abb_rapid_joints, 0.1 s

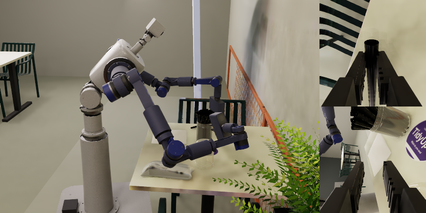R joints -16 48 64 -86 116 86 -6, 597 -241 201, -15 92 -36, 31 -30 -90, 18. L joints -17 102 -56 -39 -23 98 -39, 758 228 40, 1 1 -100, 15 -99 0, 9. Base. Camera 126 -1829 912, 11 93 -34, 99 -12 0
T_ROB_R: MoveAbsJ [-16.0,47.6,63.9,-86.0,116.3,85.9,-6.4], vmax, fine, tool0;
T_ROB_R: g_MoveTo 17.7;
T_ROB_L: MoveAbsJ [-17.2,102.2,-56.5,-39.1,-23.4,97.6,-39.3], vmax, fine, tool0;
T_ROB_L: g_MoveTo 9.4;
Set_base [0.0,0.0,0.0];

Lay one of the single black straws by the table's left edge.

T_ROB_R: MoveAbsJ [-16.2,49.8,60.4,-93.0,107.0,74.3,-16.0], vmax, fine, tool0;
T_ROB_R: g_MoveTo 17.0;
T_ROB_L: g_MoveTo 6.2;
